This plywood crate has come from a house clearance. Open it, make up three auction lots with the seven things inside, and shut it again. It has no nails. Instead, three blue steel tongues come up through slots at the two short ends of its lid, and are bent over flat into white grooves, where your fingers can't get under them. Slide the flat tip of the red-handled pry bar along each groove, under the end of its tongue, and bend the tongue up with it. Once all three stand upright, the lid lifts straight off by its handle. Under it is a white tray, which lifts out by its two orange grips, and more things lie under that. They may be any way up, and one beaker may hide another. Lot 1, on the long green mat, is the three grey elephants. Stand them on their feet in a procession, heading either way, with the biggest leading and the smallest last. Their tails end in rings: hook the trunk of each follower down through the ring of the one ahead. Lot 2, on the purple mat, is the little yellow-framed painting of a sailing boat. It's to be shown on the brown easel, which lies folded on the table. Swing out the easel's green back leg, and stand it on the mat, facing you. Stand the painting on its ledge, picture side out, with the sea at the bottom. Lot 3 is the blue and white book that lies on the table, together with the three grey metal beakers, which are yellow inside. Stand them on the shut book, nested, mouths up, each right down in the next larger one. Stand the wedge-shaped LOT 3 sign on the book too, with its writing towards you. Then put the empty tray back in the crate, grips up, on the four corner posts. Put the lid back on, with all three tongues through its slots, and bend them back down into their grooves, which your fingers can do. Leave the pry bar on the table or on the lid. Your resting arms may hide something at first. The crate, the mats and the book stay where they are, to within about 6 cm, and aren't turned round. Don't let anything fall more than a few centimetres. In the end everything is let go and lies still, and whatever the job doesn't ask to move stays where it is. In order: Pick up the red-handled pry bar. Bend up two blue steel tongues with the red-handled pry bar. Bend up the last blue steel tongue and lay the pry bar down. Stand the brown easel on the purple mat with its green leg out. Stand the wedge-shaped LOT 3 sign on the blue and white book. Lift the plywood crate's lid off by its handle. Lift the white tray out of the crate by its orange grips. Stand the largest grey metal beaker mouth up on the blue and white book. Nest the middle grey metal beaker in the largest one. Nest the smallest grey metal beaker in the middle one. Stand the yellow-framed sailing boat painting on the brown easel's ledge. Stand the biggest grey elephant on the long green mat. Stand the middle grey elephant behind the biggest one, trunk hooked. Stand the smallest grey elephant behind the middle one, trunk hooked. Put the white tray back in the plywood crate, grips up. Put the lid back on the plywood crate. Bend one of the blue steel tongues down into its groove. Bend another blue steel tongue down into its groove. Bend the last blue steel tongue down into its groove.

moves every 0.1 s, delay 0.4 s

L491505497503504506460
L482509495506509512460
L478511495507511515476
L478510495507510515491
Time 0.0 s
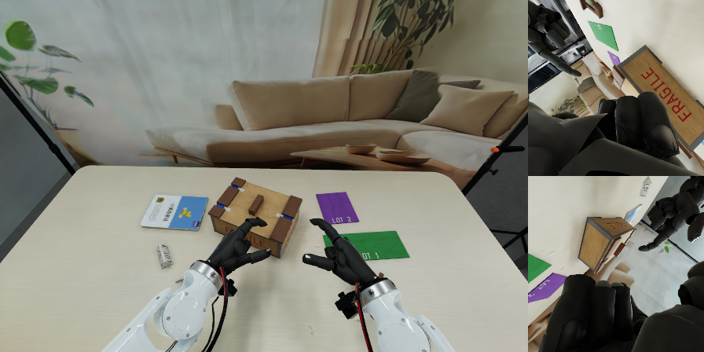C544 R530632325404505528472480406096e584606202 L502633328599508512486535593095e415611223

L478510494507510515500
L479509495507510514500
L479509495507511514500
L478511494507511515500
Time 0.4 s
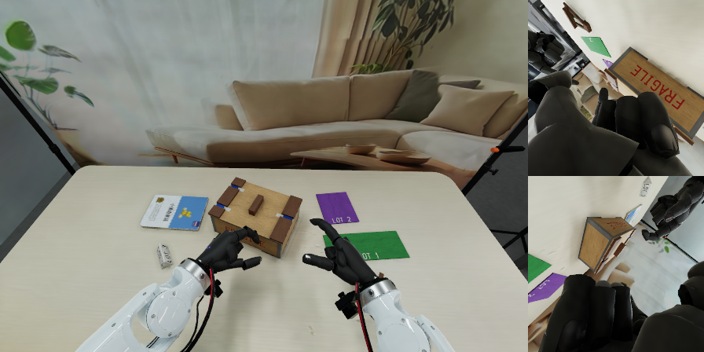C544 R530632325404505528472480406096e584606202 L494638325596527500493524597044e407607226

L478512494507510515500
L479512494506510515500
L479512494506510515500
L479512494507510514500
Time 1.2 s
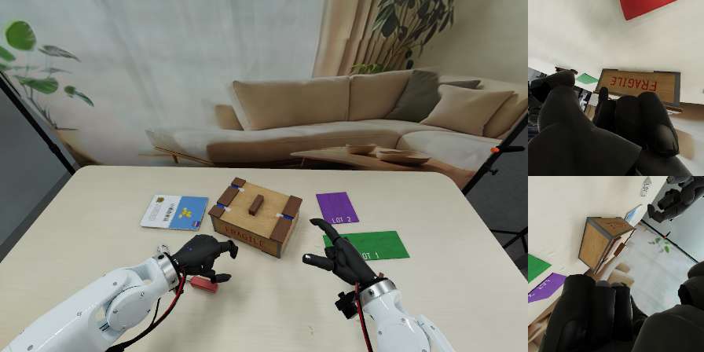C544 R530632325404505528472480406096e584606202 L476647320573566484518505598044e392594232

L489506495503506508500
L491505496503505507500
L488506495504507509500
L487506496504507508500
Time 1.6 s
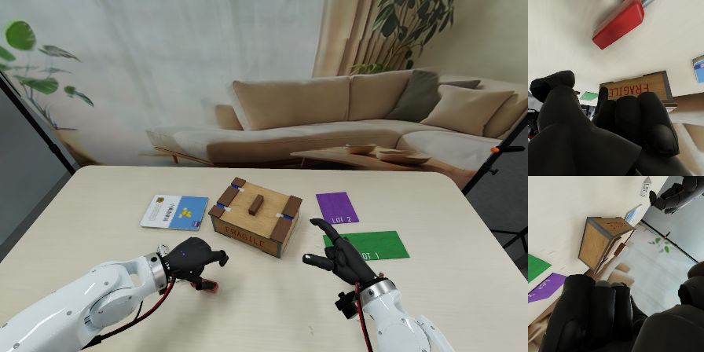C544 R530632325404505528472480406096e584606202 L467652318554582481532500595044e387589233

L494503498502504504500
L495503497501503504500
L493504497502503505500
L493504497502503505500
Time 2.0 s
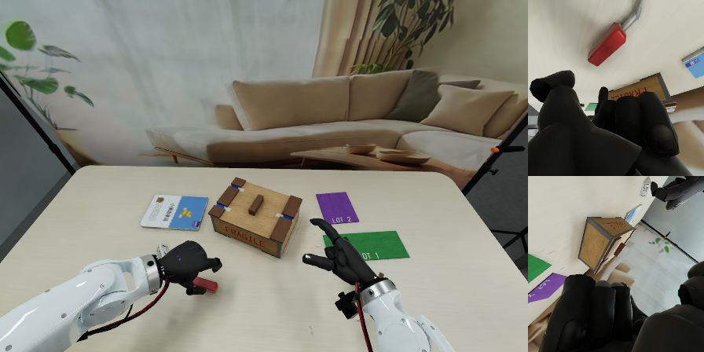C544 R530632325404505528472480406096e584606202 L462654317543589482540499592044e385586234

L495503497502503504500
L495503497502504504500
L495503497502504504500
L496502498501502503500
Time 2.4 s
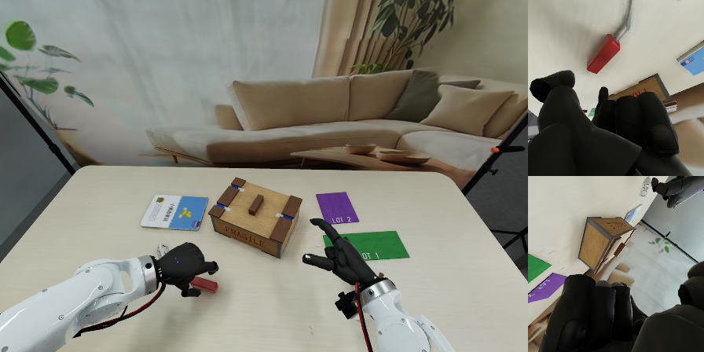C544 R530632325404505528472480406096e584606202 L460655316536592483544500590044e384584234

hold
hold
hold
hold
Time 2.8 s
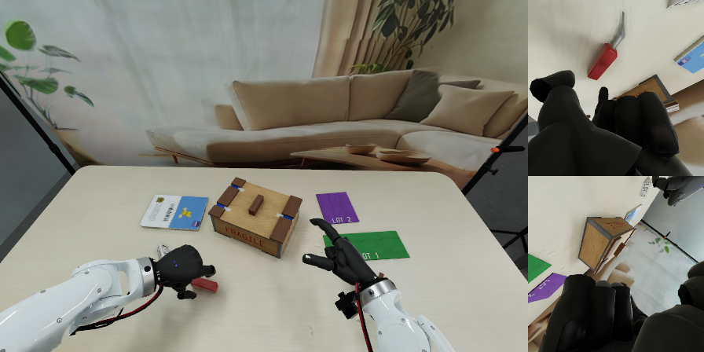C544 R530632325404505528472480406096e584606202 L458656315531594484547500588044e383583234

L502506504500494500500
L504511509500487500500
L507516508500485500500
L507516506500487500500
L504513503499492499500
L502511500
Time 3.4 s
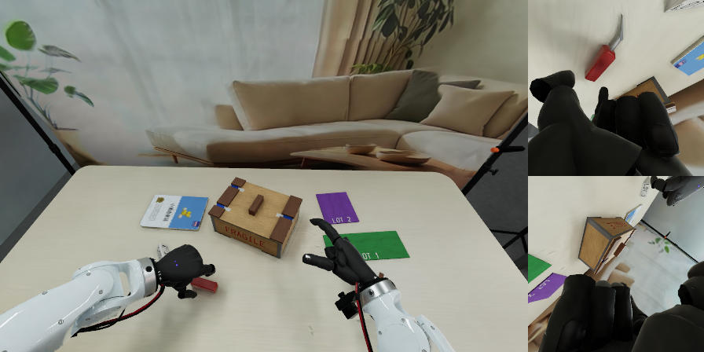C544 R530632325404505528472480406096e584606202 L458658317531594487539500592044e384585234

L502511499
L503510499
L502509500
L501506500
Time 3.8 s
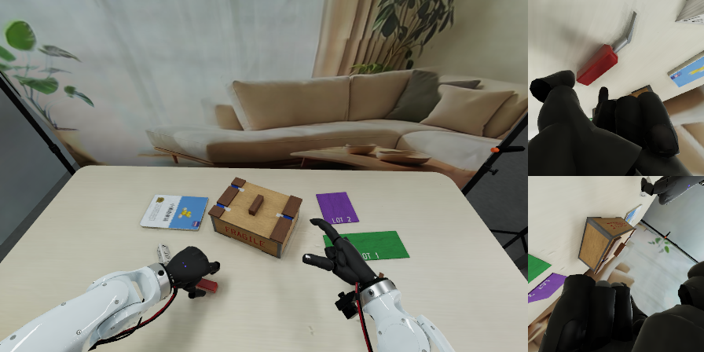C544 R530632325404505528472480406096e584606202 L460663319533594491528500596044e388591232

L501506500
L502506500
L502508500
L501506500
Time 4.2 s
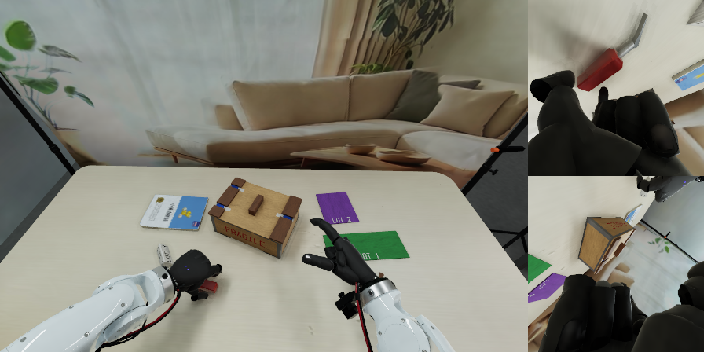C544 R530632325404505528472480406096e584606202 L461667319533594491528500596044e390592232

L500503500
hold
hold
hold
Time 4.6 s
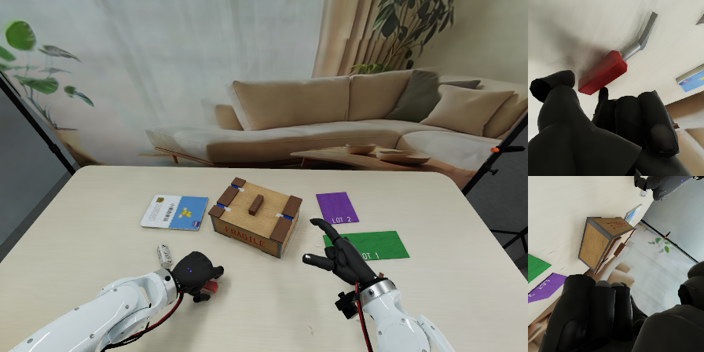C544 R530632325404505528472480406096e584606202 L462669318533594490528500596044e391594233

R500500500500500500460 L500500500500500500460
R500500500500500500460 L499500500500500500460
R500500500500500500470 L499500500500500500483
R500500500500500500486 L499500500500500500483
L499500500500500500483
